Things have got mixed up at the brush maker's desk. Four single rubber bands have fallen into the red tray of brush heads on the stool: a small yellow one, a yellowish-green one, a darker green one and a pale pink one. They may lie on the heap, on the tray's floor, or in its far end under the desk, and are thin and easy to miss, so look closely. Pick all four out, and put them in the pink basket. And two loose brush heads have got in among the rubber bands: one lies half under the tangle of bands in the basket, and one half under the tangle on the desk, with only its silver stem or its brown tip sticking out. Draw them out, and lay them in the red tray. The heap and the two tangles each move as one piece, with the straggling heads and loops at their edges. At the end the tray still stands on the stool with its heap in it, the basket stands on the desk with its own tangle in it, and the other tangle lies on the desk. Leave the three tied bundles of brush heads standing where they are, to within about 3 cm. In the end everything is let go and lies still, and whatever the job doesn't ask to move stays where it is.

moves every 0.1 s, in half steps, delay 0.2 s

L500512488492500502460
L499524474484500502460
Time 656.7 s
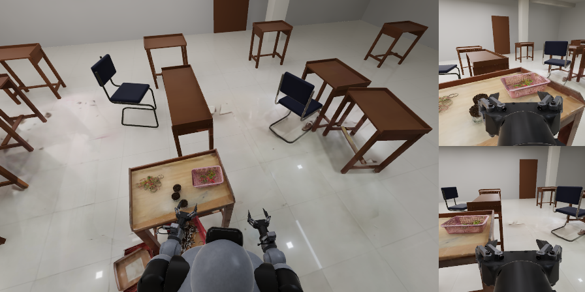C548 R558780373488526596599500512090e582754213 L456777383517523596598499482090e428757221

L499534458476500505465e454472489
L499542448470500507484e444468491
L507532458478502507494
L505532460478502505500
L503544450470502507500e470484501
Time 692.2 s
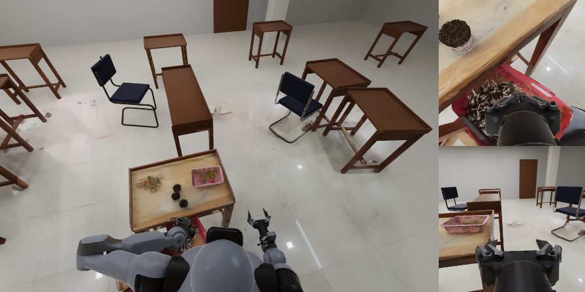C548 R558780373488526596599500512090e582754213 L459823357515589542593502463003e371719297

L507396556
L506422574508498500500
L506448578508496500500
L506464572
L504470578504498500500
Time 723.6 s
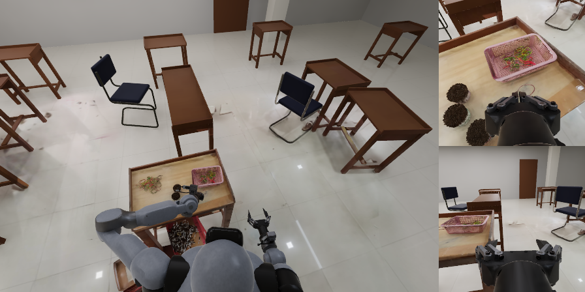C548 R558780373488526596599500512090e582754213 L470791407510576564598502482003e383715323

L518484576500504500500
L518484576500504498500
L516486576500504498500
L514502572500504500500
L512518570502504500500
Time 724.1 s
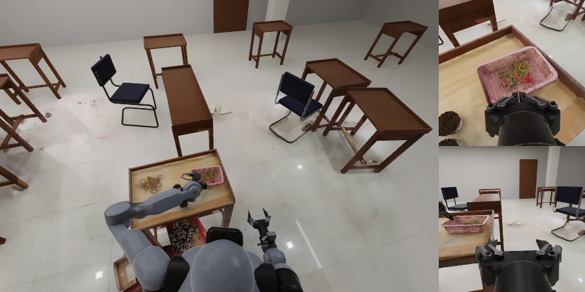C548 R558780373488526596599500512090e582754213 L476789424514577562597501477003e390716332

L508526562500504500500e531484535
L499518538e519474526
L495516528502502502500
L499526520
L498530516
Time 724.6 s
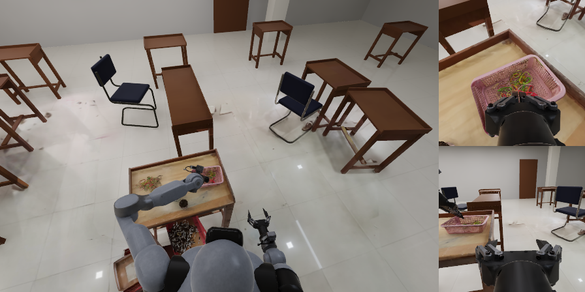C548 R558780373488526596599500512090e582754213 L479794438517578561596501473003e397714339

L498526512498502500500e512490512
L500520510e510484514
L498510514
L500510510
L500510510
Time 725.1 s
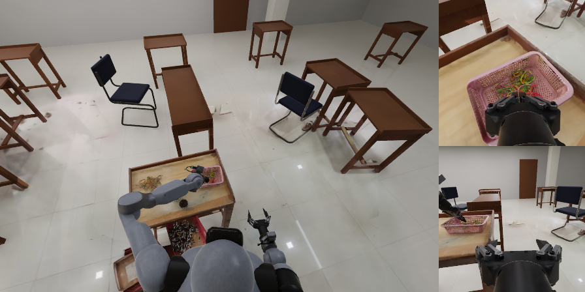C548 R558780373488526596599500512090e582754213 L479800441517578560596501471003e399713342

L500512510
L500512508500502500500e508488510
L500508504e504484508
L496500504
L502496504
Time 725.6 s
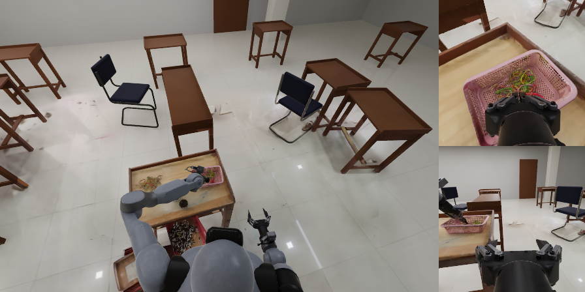C548 R558780373488526596599500512090e582754213 L479803442518578559595501470003e401713343

L502496502
L502496502
L502496502
L502496502
L502496502
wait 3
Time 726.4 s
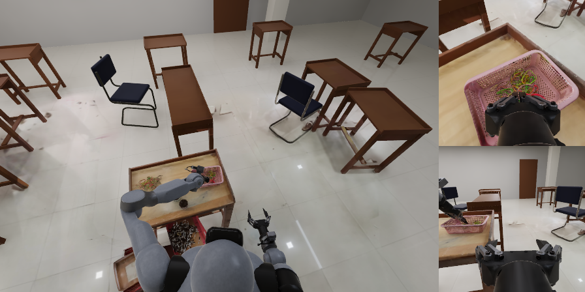C548 R558780373488526596599500512090e582754213 L479803443518578560595501470003e401712344

hold
L500498500500500500514
L500498500500500500512
L496484492500500500508
L494470484
L489440464498496502500
L487418446e459454477
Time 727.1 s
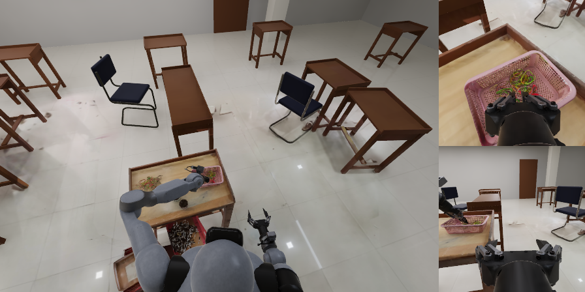C548 R558780373488526596599500512090e582754213 L479801441518578560595501470014e400710343

L490438436498498500500e457460473
L484474432
L484496428496500500500
L482502428
L484508428498498500500
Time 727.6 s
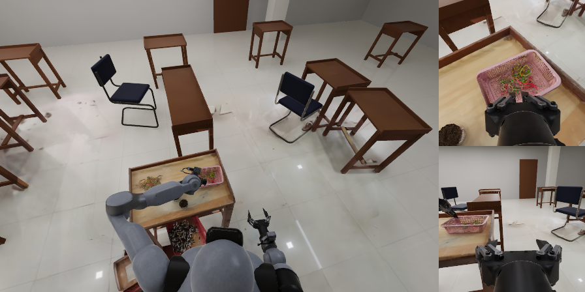C548 R558780373488526596599500512090e582754213 L474789427515580558596501473014e391704337

L484514424496498502500
L484514424
L482512426496498500500
L480514426
L484514426496498502500
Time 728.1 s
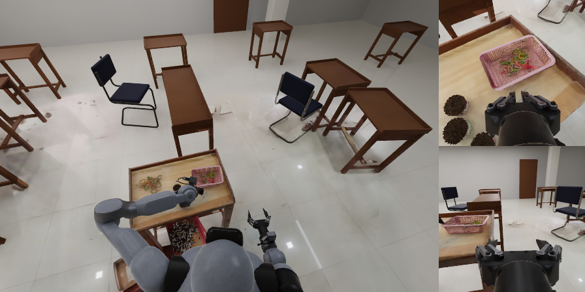C548 R558780373488526596599500512090e582754213 L470790410514581557597501475014e383703328

L480514424
L484512426496498500500
L480514426
L482512426498498500500
L480514424496498502500
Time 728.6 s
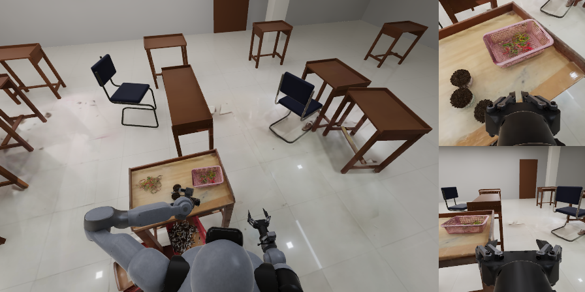C548 R558780373488526596599500512090e582754213 L465793392512582555597500478014e377703319

L482512426
L482512426496498502500e481508456
L480514424e481508454
L480520430498498500500
L476528433496496500500
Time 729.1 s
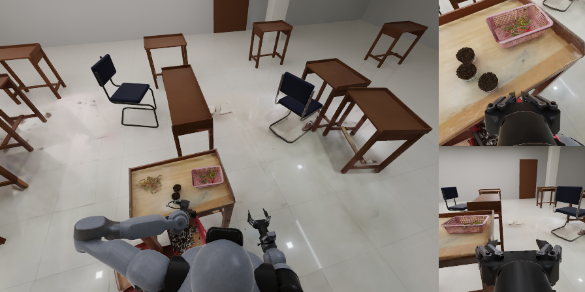C548 R558780373488526596599500512090e582754213 L460795374510584554598501480014e372703309

L476534433494496500500
L473544447
L469556457496498502500
L465562461494496502500
L467564471494496502500
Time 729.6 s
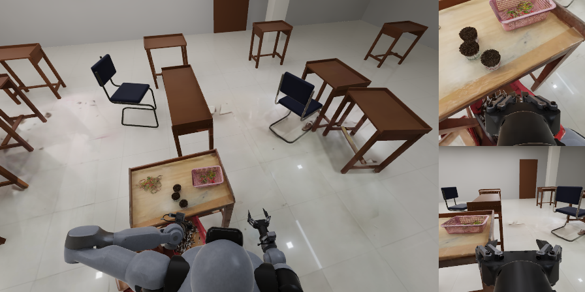C548 R558780373488526596599500512090e582754213 L454803360509584553598500482014e368702300

L465570481
L466570485
L464572485496498502500
L466572485496496502500
L468570489496496502500e504528500
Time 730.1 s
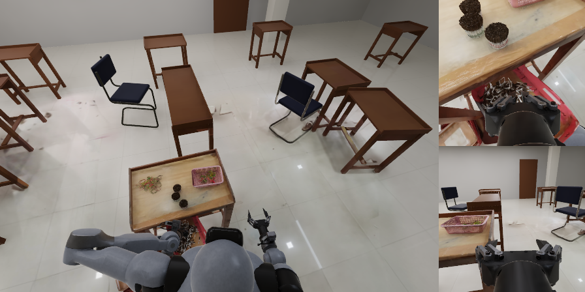C548 R558780373488526596599500512090e582754213 L447819355508586550599500484014e368705299

L468572493e506530500
L468570503498498504500
L470564505498498504500
L480542503
L482536504
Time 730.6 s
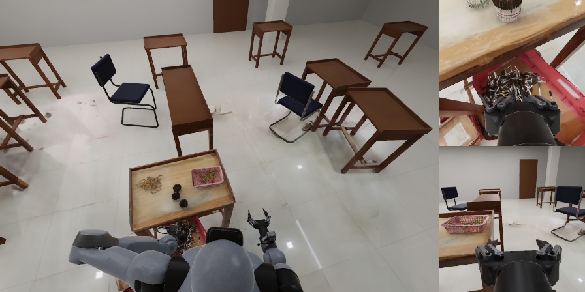C548 R558780373488526596599500512090e582754213 L440836354506587548599501487014e370710301

L486536506498498500500
L484534504
L486526504
L490522502
L492520500
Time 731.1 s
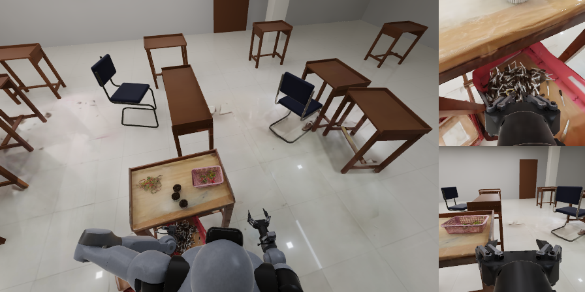C548 R558780373488526596599500512090e582754213 L437844355505588547599501488014e372714303

L492518500
L492518500498498502500
L492518500
L494516502
L496510500e500508492
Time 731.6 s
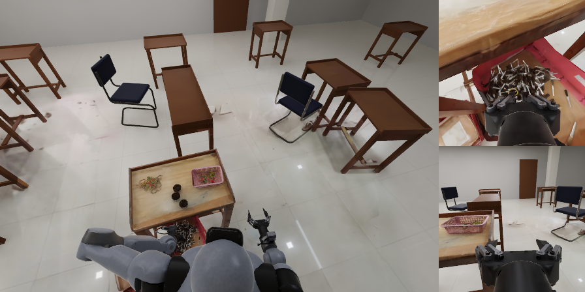C548 R558780373488526596599500512090e582754213 L435848356504588547599501488014e373716304

L498504498e498506490
hold
hold
hold
hold
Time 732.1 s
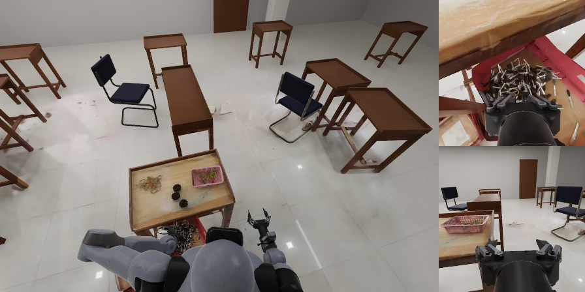C548 R558780373488526596599500512090e582754213 L435850356504588547599501489014e373717304

L498504502
L500508504
L502510504
L504508502
L502506500
L502506500
L502506500
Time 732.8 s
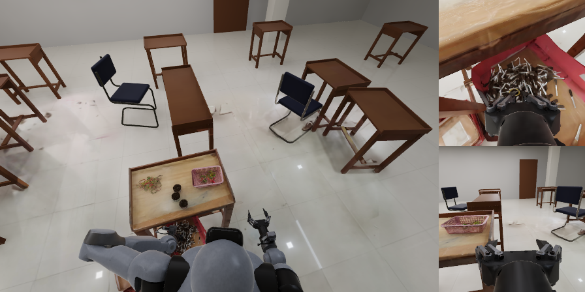C548 R558780373488526596599500512090e582754213 L435851357504588547599502489014e373718304

L502506502
L502506502
L500500500
L500500500
hold
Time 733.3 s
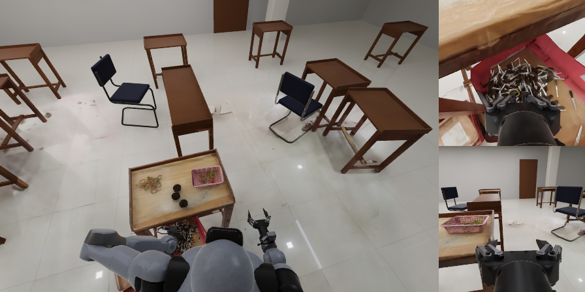C548 R558780373488526596599500512090e582754213 L435852358504588547599502489014e374719304

hold
hold
L500504500
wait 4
L500504500500500500495
L500504500500500500495
L500504498500500500495
L502504498500500500495
L504504498500500500495
L504504496500500500495
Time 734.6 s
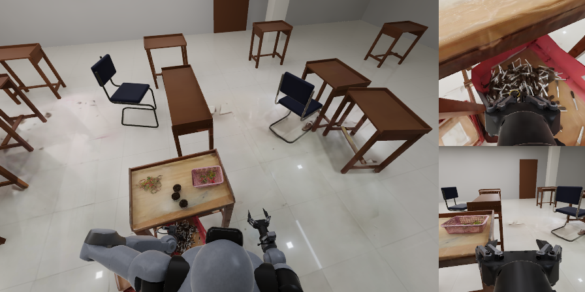C548 R558780373488526596599500512090e582754213 L434852358504588547599502489007e374719304

L502504496
L502502496
L502502496
L502504494498500500508
L502504496
L502502496
L502502494
L506486492500502500500
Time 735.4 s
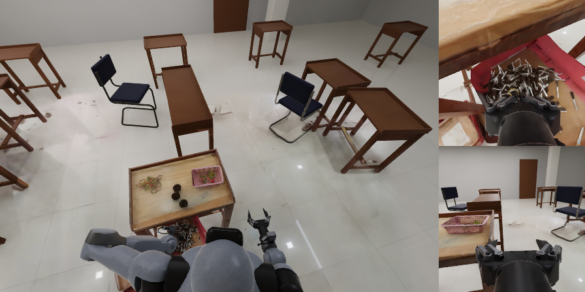C548 R558780373488526596599500512090e582754213 L435852358503588547599502489004e374719304

L510470488
L520434483500504500500
L528406481502506498500
L538394489502506496500
L542394497502506498500
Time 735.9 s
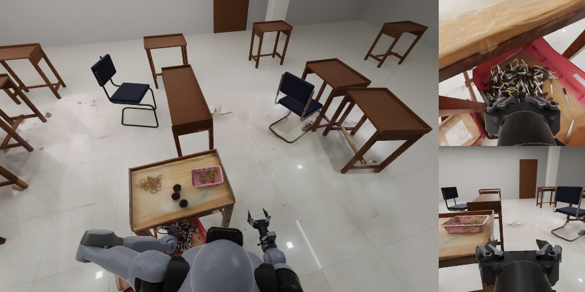C548 R558780373488526596599500512090e582754213 L436844355504588546599502487004e372715302

L548394511504506498500
L550396515502506498500
L551396523502506498500e494486486
L551396527504506498500e496492490
L549404539504506498500
